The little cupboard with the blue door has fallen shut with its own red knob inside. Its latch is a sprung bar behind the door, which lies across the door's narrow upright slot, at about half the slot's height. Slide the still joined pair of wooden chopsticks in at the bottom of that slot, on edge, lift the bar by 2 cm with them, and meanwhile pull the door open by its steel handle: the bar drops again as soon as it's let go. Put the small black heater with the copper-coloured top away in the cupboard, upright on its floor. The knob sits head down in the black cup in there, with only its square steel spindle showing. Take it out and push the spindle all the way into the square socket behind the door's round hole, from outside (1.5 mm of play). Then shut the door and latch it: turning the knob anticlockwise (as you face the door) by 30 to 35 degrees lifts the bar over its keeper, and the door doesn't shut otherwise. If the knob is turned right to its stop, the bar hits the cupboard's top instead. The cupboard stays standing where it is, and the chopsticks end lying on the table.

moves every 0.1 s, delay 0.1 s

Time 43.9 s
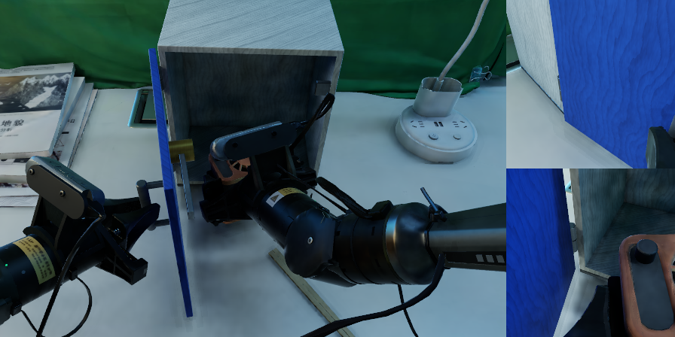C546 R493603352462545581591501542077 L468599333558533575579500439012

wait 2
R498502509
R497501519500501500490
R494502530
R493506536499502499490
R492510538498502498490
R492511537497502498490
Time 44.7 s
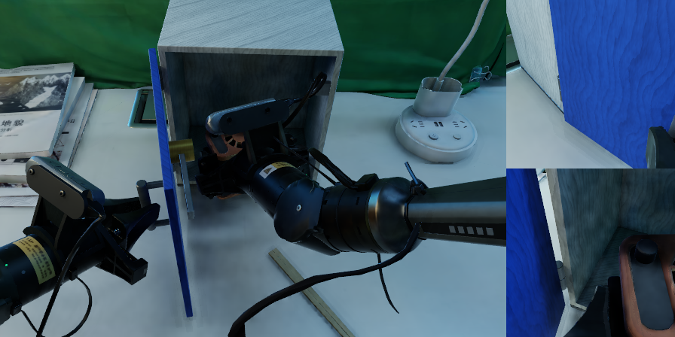C546 R491601362463542583592501540077 L468599333558533575579500439012

R494510524497501499490
R495510521497500499490
R494509520
R493509520497500499490
R495508514
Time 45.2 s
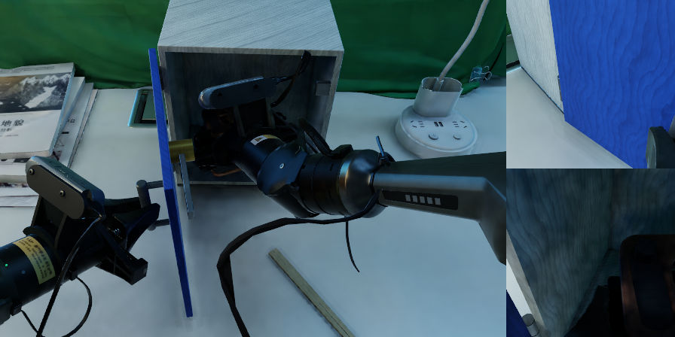C546 R489602374466543583592500538077 L468599333558533575579500439012

R495510511
R494511509
R494511508
R494511507
R494510505
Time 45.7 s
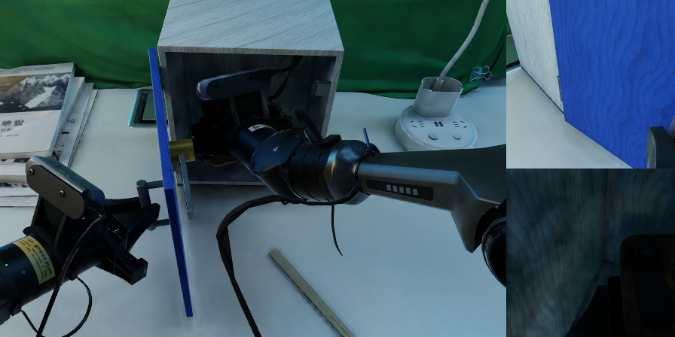C546 R488604380467543584593499537077 L468599333558533575579500439012

R495511503498499501490
R495513500
R496513499
R496510499
R497507499
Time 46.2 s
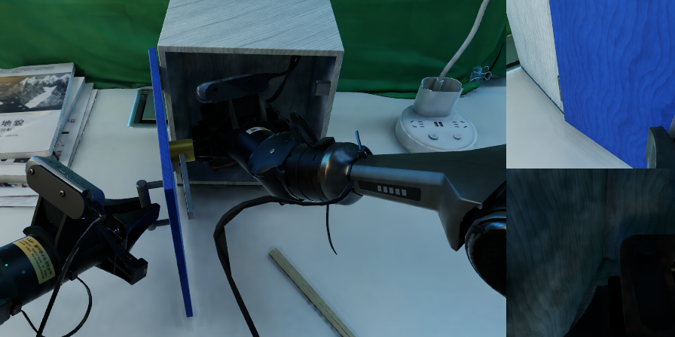C546 R488606381467544584593499537077 L468599333558533575579500439012

R497507499498499500514
R497507499498499500513
R497506499498499500510
R498512496497499500500
R498515495496499499500
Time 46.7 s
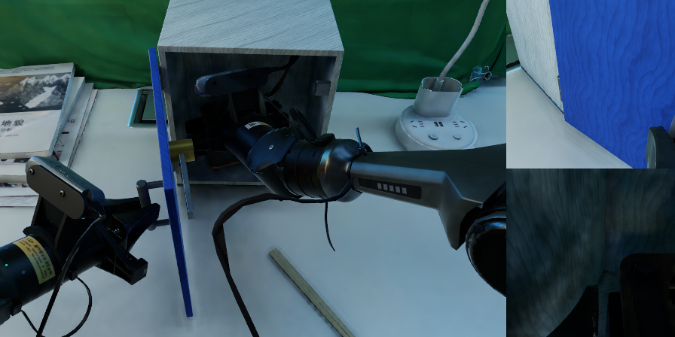C546 R487604382467541585593500537088 L468599333558533575579500439012

R499515495496499499500
R499514496497499499500
R498512496497499499500
R499509497
R499505498
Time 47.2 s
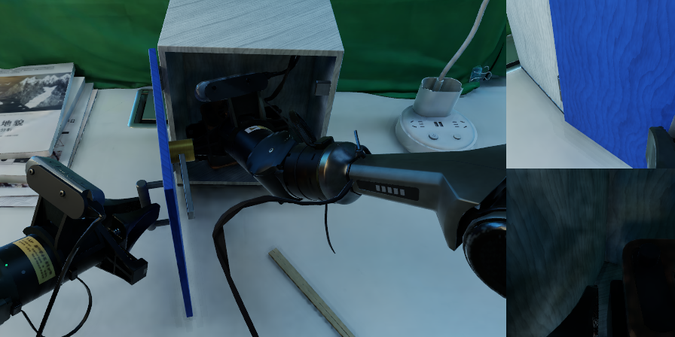C546 R487606382467544584593500537088 L468599333558533575579500439012

R499502499
hold
hold
R503498489
R507496479
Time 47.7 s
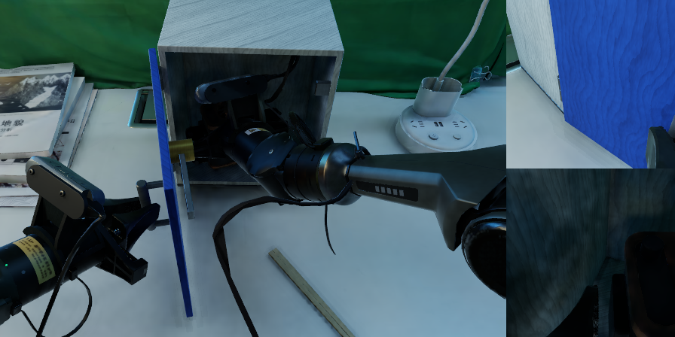C546 R487607381466545583593500537088 L468599333558533575579500439012

R512491468
R515483465
R511480474504501502500
R516482476505505502489
R521484476507509502489
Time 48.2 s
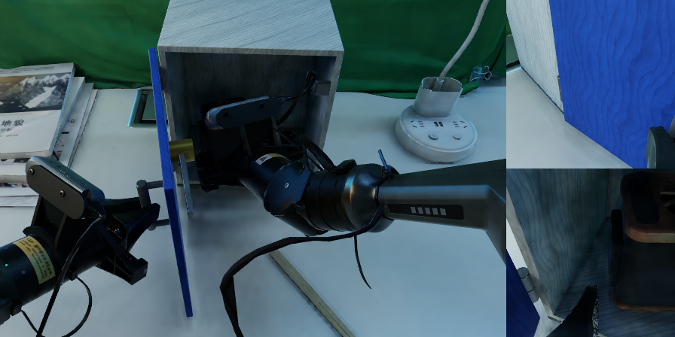C546 R492607368467547582593500537086 L468599333558533575579500439012

R517487482506508502494
R520489488507512503480
R521491492508515504480
R521492495507515504491
R520492496507514503480
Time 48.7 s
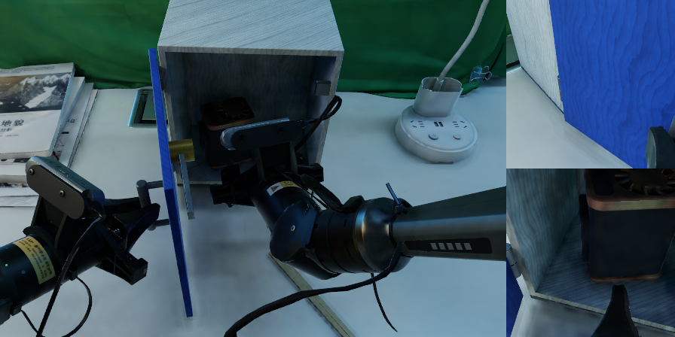C546 R499606361478541588597498525059 L468599333558533575579500439012

R518494496506513503480
R517496496506512502491
R515498497505510502500
R513499497504508501500
R512499497504508501490
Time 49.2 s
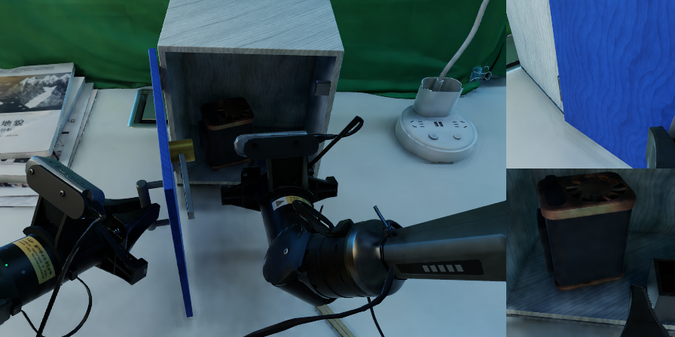C546 R505605359490535593599500510040 L468599333558533575579500439012

R511499497504508501490
R511499497504508501495
R510499498503506501500
R507498499503504501500
R505498500502503501500
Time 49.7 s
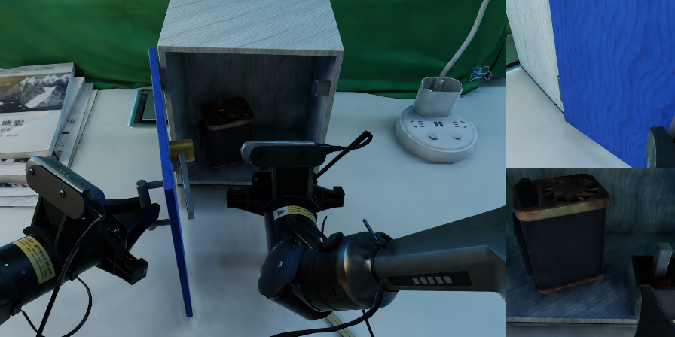C546 R508605358498532595600500502030 L468599333558533575579500439012

R503498500
R503498500
R503497500
R502498500
hold
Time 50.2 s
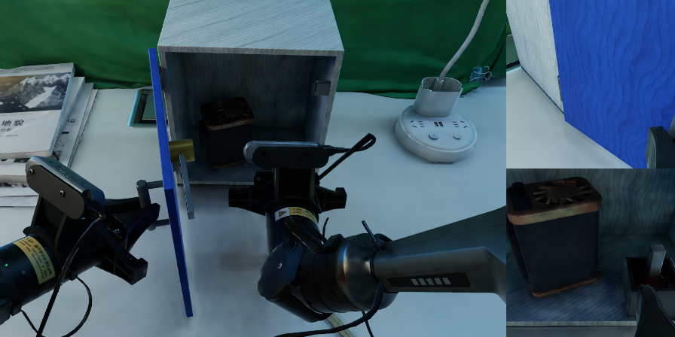C546 R509605358499531595600501501030 L468599333558533575579500439012

hold
hold
hold
R500502507
R500504514
R500505522
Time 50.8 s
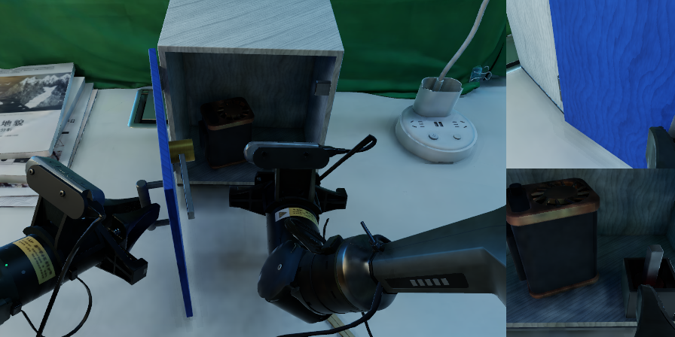C546 R510605358500530595600501500030 L468599333558533575579500439012

R500504526
R498502520
R496502518
R496501517
R496501517
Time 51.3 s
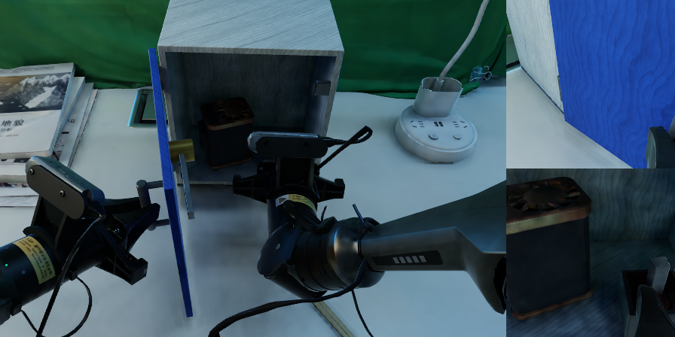C546 R511608366502531595600501498030 L468599333558533575579500439012

R497500514
R497500513501498499500
R496500512
R497500512
R497499512
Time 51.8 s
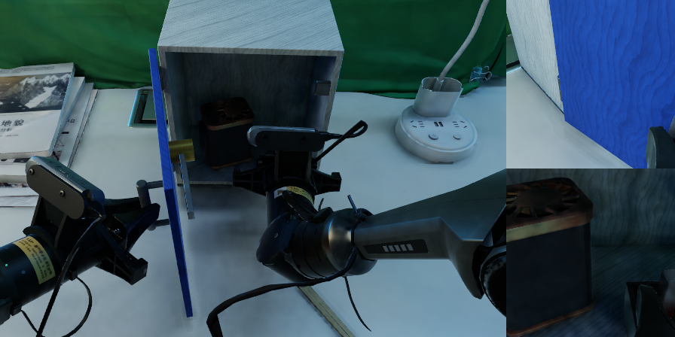C546 R511610370502530595600501498030 L468599333558533575579500439012

R497498511
R497498508500498499494
R497497506500497499494
R497497504
R497497504
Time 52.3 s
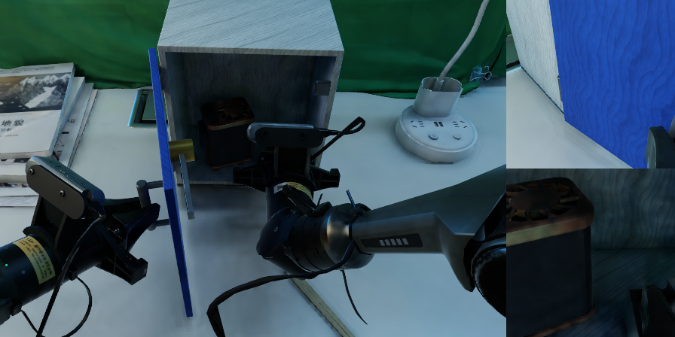C546 R511610372501530595600501498025 L468599333558533575579500439012

R497497504
R497497503
R498497503501499500475
R498497502501499500475
R499498502501500500490
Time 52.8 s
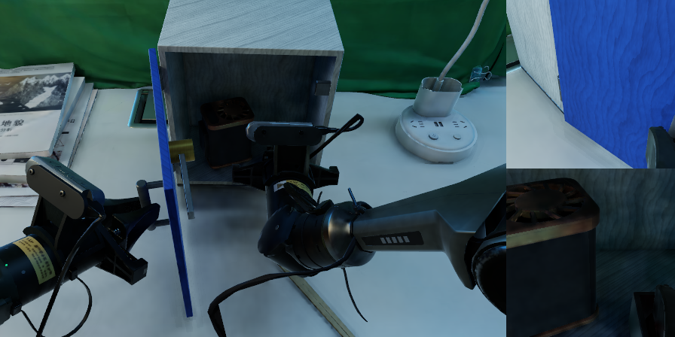C546 R510610373500530595600501500010 L468599333558533575579500439012

R500498501500500500491
R500498501500500500491
R500499500500500500491
hold
hold
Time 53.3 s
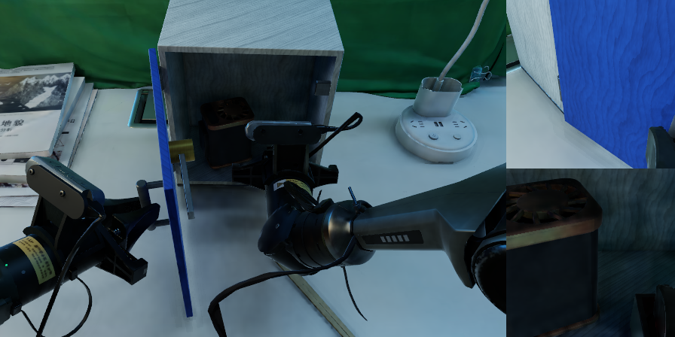C546 R510610373499531595600500501010 L468599333558533575579500439012

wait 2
R500488500
R500479499
R501469499
R501463499
R500469487
R500477474
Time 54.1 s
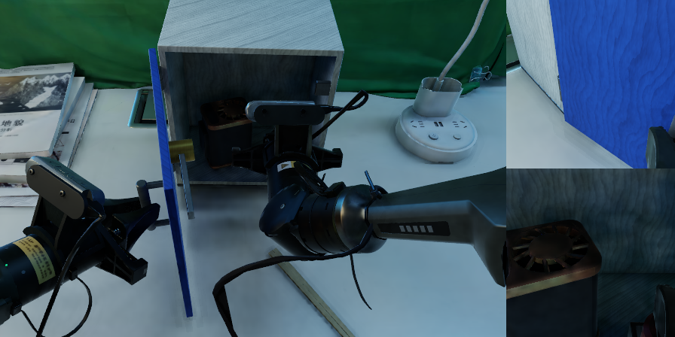C546 R510601373499530595600500501010 L468599333558533575579500439012

R502490462498500501491 L501499500
R503500455497499502491 L502500500
R505504458497500503491 L503500500
R516508473495498509491 L506500500
R527510488492496515491 L510499500
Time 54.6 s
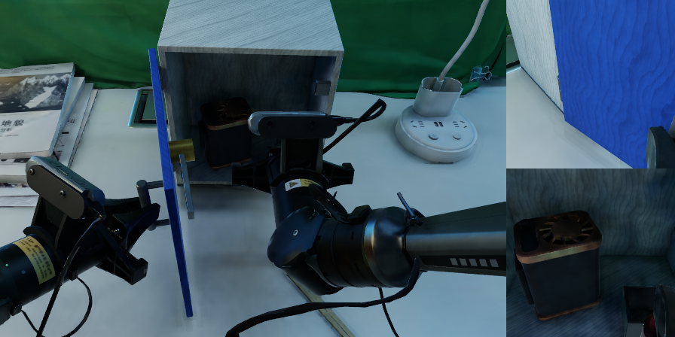C546 R510597359496533594600502503010 L468599333558533575579500439012

R532512498488495519491 L515499501
R530512501486494520491 L518499502
R525509499485494519491 L523499503
R521506497483495519491 L526499504501502499500
R519503495482497517491 L527498506
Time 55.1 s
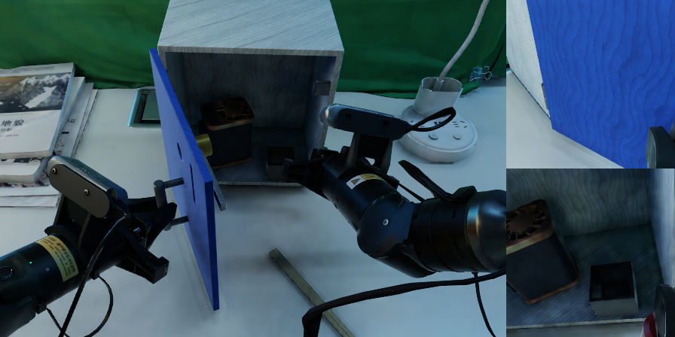C546 R523600358482546587596528505010 L474599334557533575580500439012

R519500494480499516491 L527498508
R519499492479500514491 L527498510
R518497493478501514491 L526498512
R514492493479501514491 L524498513
R512489492478502514491 L523498514
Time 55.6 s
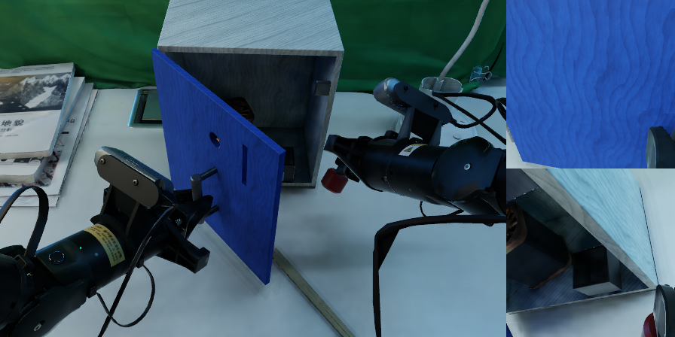C546 R531599357470563572588548495010 L485599337559533574578500438012

R510487490477503513491 L521498516500500499500
R510485489477503511491 L520498517
R510483488477504509491 L519498518
R510482487476506507491 L518498519500501499500
R508484488479506504491 L516497521
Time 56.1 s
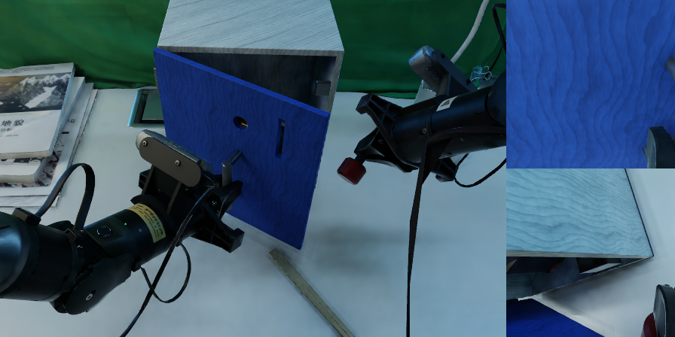C546 R535593354462577552578556474010 L494599344559533573578500437012

R506487489483505502491 L515497522
R503496492489503501491 L512497521
R501502495493502500491 L510497520
R501505497496501500491 L507498517
R500505498497501500491 L505498514
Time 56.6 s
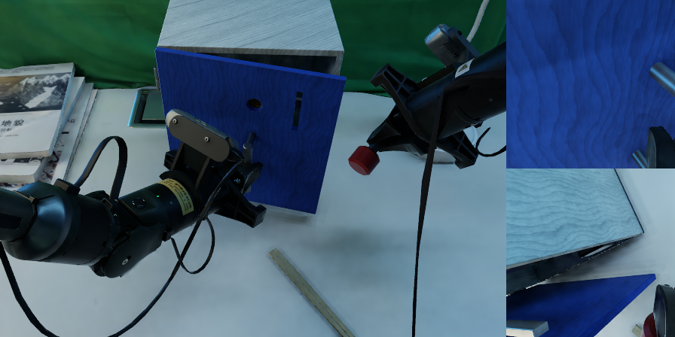C546 R537587352463583541575553461010 L500599352560533573577501436012

R500505498 L502498510
R500505499 L500498508
R500504499 L499498505
R500502499 L499498504
L498498503
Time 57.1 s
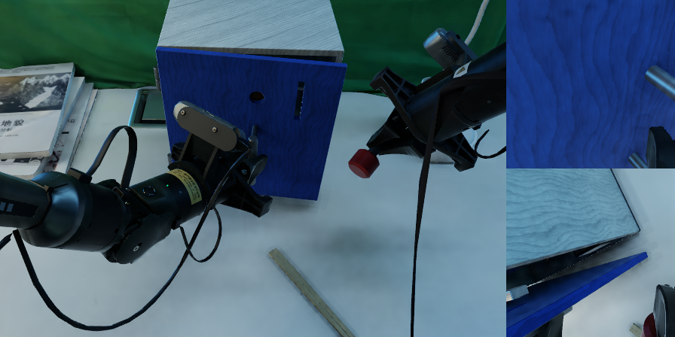C546 R537588351463584540575552460010 L501599354560533573577500436012

L498498502
L498498502501500499519
L498498502501500499519
L500499500501500499510
L504500497
